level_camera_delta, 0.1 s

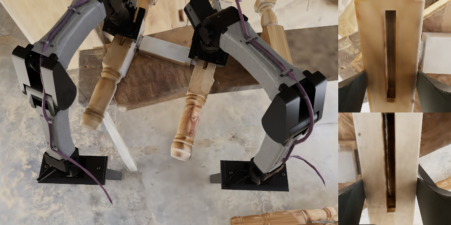R 131 662 398, 17 90 39, 95 -5 -30, 67. L -147 660 491, 8 92 39, 95 4 -29, 67. Camera 815, 1 95 30, 100 -1 0

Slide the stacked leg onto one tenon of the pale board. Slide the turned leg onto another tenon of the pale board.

R480502504500500504497 L518500494499501496498
